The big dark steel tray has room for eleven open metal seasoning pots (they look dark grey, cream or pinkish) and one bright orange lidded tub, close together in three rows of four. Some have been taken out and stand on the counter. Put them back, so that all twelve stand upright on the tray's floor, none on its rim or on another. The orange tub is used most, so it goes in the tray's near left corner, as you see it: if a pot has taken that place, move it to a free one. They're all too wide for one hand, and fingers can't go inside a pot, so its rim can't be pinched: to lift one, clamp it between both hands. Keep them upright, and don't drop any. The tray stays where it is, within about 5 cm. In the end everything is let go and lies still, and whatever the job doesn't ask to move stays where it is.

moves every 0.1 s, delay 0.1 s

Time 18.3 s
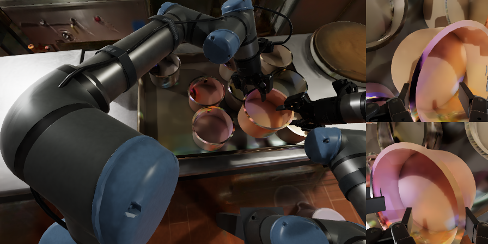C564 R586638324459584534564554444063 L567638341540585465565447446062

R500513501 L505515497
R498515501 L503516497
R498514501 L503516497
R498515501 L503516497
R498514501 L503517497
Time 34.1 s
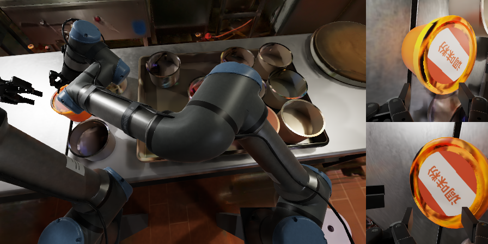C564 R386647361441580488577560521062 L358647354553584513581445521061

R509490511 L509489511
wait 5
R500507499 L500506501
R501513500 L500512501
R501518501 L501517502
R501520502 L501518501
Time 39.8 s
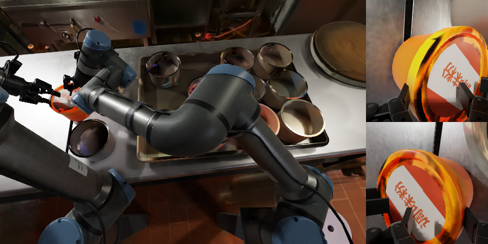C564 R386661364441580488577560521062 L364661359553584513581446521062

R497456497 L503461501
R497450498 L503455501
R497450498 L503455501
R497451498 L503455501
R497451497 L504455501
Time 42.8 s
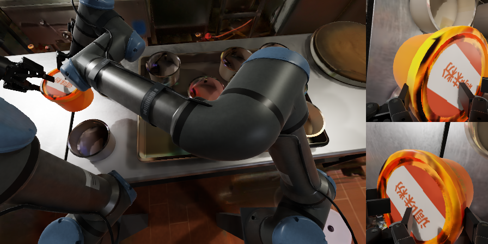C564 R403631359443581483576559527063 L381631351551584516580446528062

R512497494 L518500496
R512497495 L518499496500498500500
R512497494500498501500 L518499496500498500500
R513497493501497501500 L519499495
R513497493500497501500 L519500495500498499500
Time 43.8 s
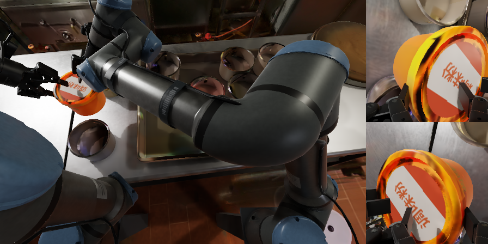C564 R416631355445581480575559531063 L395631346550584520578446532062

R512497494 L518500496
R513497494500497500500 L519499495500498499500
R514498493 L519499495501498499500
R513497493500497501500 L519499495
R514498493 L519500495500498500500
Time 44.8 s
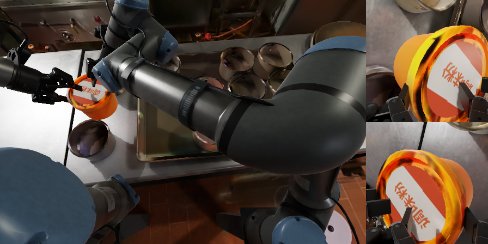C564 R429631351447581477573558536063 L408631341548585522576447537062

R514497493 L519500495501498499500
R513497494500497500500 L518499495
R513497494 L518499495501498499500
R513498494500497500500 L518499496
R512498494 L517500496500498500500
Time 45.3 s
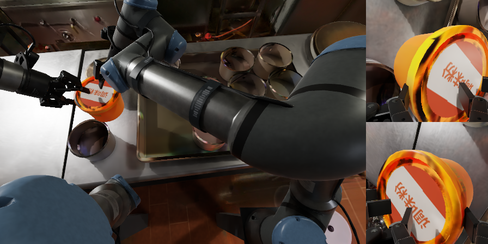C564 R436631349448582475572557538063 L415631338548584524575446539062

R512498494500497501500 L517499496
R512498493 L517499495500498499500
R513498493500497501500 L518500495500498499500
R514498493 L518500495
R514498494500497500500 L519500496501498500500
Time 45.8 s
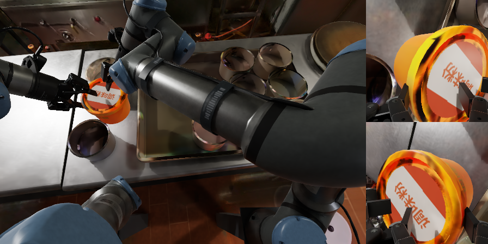C564 R442631347449582474571557541063 L422631336547585525574447542062

R514498493 L519499495
R513498494500497500500 L518499495501498499500
R512499494 L517499496
R512499494500497501500 L517500496500498499500
R513499494 L517500496
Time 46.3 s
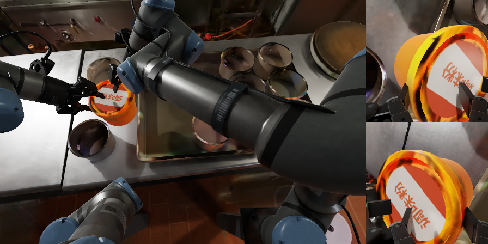C564 R448631345450582472570557543063 L429631334546584527573446543062

R513498493 L518499495500497499500
R513498493500498501500 L518499495
R513498494500497500500 L518499495500498499500
R513498494500497500500 L518499496501499500500
R513498493499497500500 L518499495501498500500
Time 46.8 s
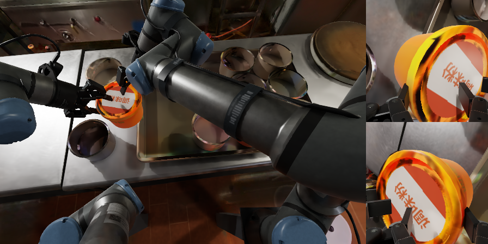C564 R455631343452582471569556545063 L436631331545585528571447546062

R512499494 L517500496
R512499493 L516500495500498499500
R512499494500498501500 L517500496
R513498493 L518499495500498499500
R513498494500497501500 L518499496501498499500
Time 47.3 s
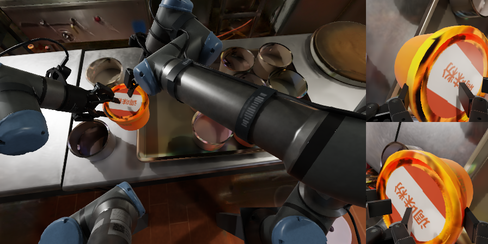C564 R461631342452583470568556547063 L442632328544585530570447548062

R513499493 L518499495
R513499493500497500500 L518499495501498500500
R514499493 L518499495
R512499494500497500500 L516499496500498500500
R512499494 L516499496
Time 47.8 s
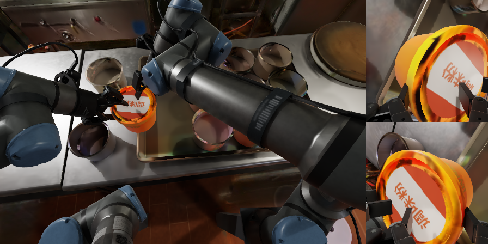C564 R468631339454583469567556549063 L449632326543585531568447550062

R512499494499497501500 L517500496500498499500
R514499493 L518500495
R513499493500497501500 L517500495501498499500
R513499493 L517499495501498500500
R513499493500497500500 L517499495
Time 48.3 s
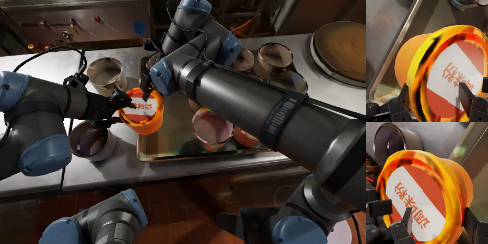C564 R474632338455583467565556552063 L456632323542585533566447552062

R514500493 L518499495500498500500
R512500494 L516499495
R512500494500498501500 L516499496500498499500
R512499494 L516499496
R513499493500497500500 L517500495501498499500
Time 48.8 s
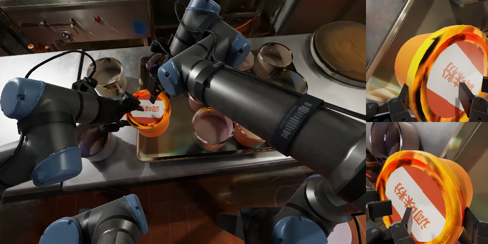C564 R480632336456583466564556554063 L463633321541585533565447555062

R513499493 L517500495
R513500493499497500500 L517500495501498500500
R514500494 L518499495
R513500493499497501500 L518499495500498500500
R512500494 L516499496
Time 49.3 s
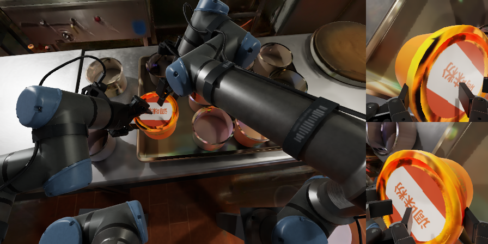C564 R487632334457583464562555555063 L470633318540585535564447556062

R509505494 L513504497500498499500
R507509495500499500500 L510509498
R506513495 L509513498
R506513496500498501500 L509513498501499500500
R506513496 L509512498
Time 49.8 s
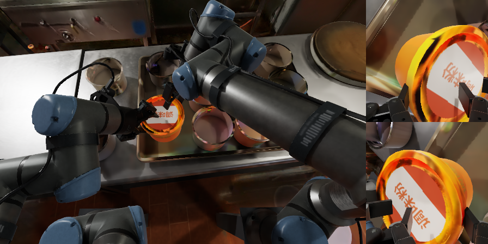C564 R491637332458584464561555557063 L474637317540585536562447557062

R503513497 L506513500
R500516498 L503514501
R498517498 L501516501
R498518498 L502515501
R499517498 L502515501
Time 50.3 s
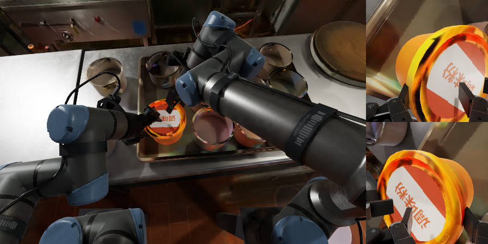C564 R492643332458583464560555557063 L475644316539585536562447558062

R499518498 L502515501
R499517498 L501515501
R499518498 L501515501
R499512498 L501510501
R499512498 L501510501
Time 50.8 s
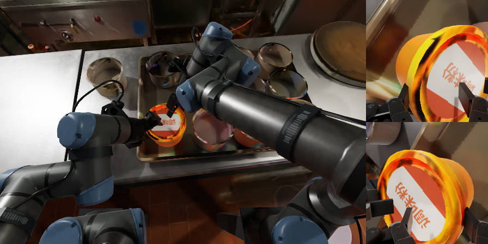C564 R492650332458583464561555557063 L476651316539585536562447558062

R499512498 L501510502
R499515498 L501513502
R499514498 L501511502
R499513498 L501510501
R499511498 L501508501
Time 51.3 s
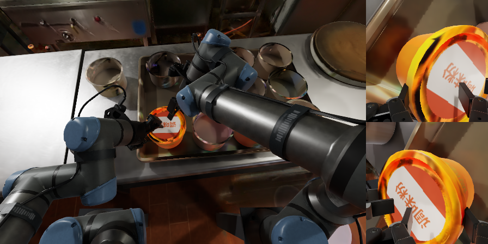C564 R492655332458583464560555557063 L476657316539585536562447558062

R499510498 L501507501
R499509499 L501507502
R499509499 L501507502
R499508498 L501506501
R499507498 L501504501
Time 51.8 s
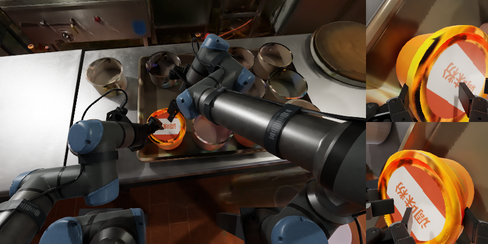C564 R492659332458583464560556557063 L476660316539585536562447558062

R499507498 L501504501
R499506498 L501504502
R499506498 L501503501
R499505498 L501502501
R499505498 L501502501
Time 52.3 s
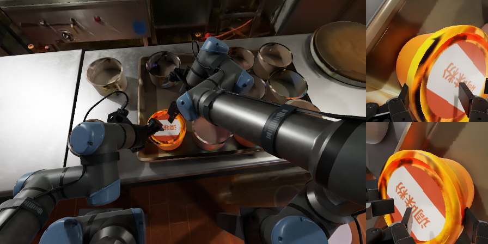C564 R492661332458583464560556557062 L476662316539585536562447558062

R499504498 L501502501
R499504498 L501502501
R499504498 L501501501
R499504498 L501502501
R499504499 L501502501
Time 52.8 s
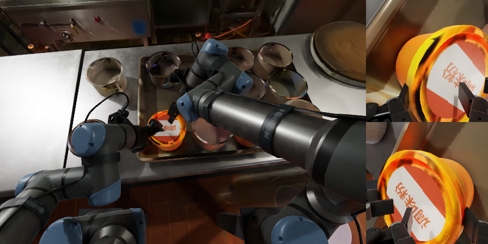C564 R492662332458583464560556557062 L476664316539585536562447558062

R499503499 L501502501
R500503499 L501501501
R500503499 L501501501
R500504499 L501502501
R500504499 L500502501
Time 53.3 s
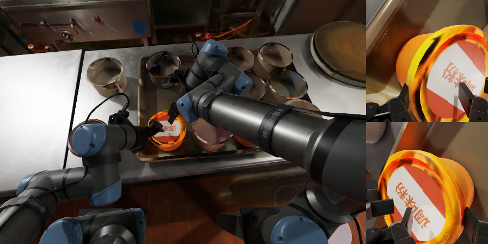C564 R492663332458583464560556557062 L476665316539585536562447558062

R500503499 L500502500
R500502499
hold
hold
hold
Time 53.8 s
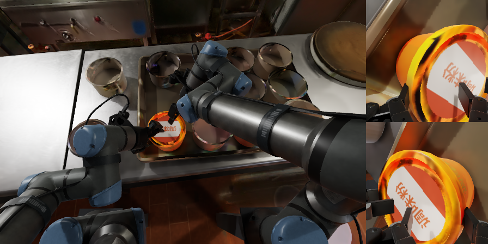C564 R492664332458583464560556557062 L476665316539585536562447558061

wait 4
R502503501 L499499500
R504504503 L497498498
R505498504 L496493497
R506491504 L496489496
R505478504 L496478497
R504469504 L496470497
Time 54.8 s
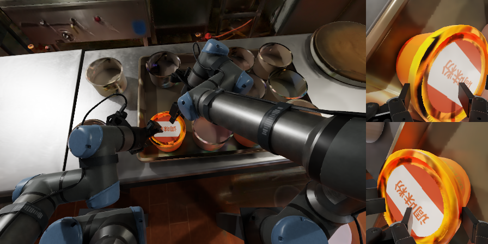C564 R494660333458583463560556557062 L474660315539584536562447558061

R487465501500502500500 L481465498500502499500
R472468498499503500500 L467468498499504499500
R459470495499505500500 L454469499500505499500
R459470494499505501500 L455469498500505499500
R459469494499505501500 L454469497500504499500
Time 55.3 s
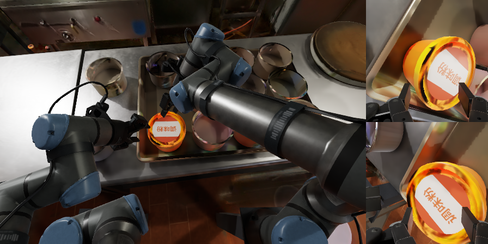C564 R483647332456582464563557553062 L460647313542584534564446554061

R459469494499504501500 L455469497499504499500
R473480497 L471481499
R488492498 L487491500
hold
hold
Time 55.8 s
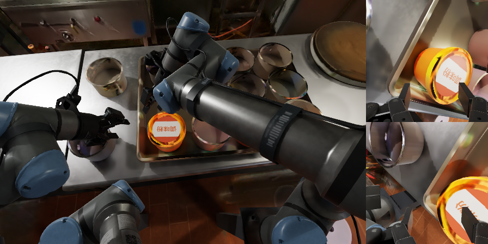C564 R472640330454582465564558550062 L449640313544584531566446553061

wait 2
L496500501
L484501504499502501500
L466501508498503502500
L448503509497505502500
L435504507497506501500
L426505503497508500500
L422506498498509499500
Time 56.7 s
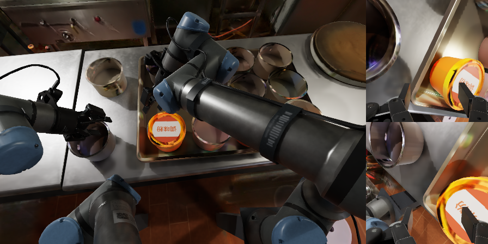C564 R472640330454582465564558550062 L426641316545586525571449549061

L422507493499509497500
L427508488500508496500
L437507485500507496500
L451506485501506496500
L469504489501504497500
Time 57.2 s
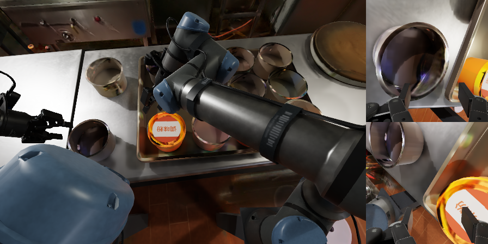C564 R472640330454582465564558550062 L396644311552584518574446540061

L486502495
L497501499
hold
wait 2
R493500500500501500500
R474502501500503500500
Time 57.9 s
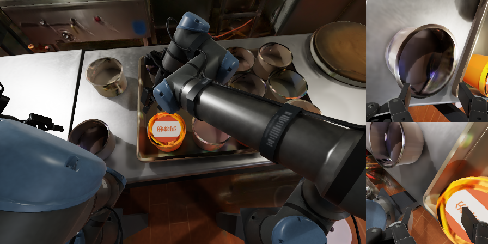C564 R472640331454582465564558550062 L392645310553583518573444539061

R448504500499507500500
R424507497499509500500
R411508491498511501500
R406509484498511502500
R412509479496510502500
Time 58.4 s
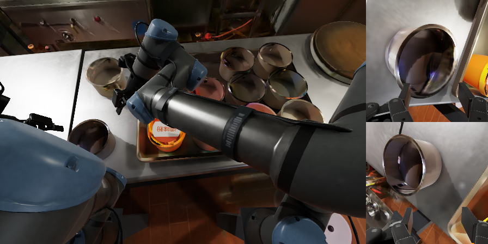C564 R440642329448581471570559540062 L392645310553583518573444539061

R427507478496508502500
R452505483497505502500
R478502491499503501500
R494501497
hold
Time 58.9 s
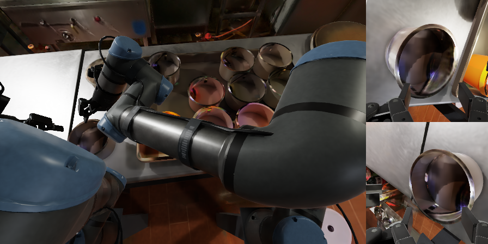C564 R420644323444578473571562532062 L392645310553583518573444539061

hold
R500500498
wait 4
R500505500 L500506500
R500511500 L500512500
R499516500 L500517499
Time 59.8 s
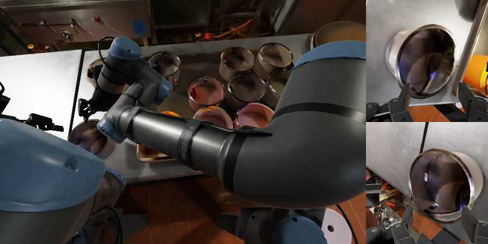C564 R420646323444578472571562532062 L392646310553583518573444539061

R500519500 L500517499
R500519500 L500517499
R500519500 L500517500
R500518500 L500516500
R500513500 L500511500
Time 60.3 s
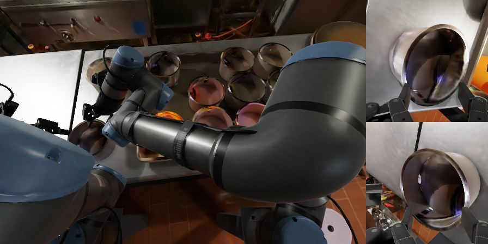C564 R420654322444578472571562532062 L392654310553583518574444539061

R500513500 L500511500
R500514500 L500512500
R500517500 L500515500
R500516500 L501514500
R500515500 L501513500
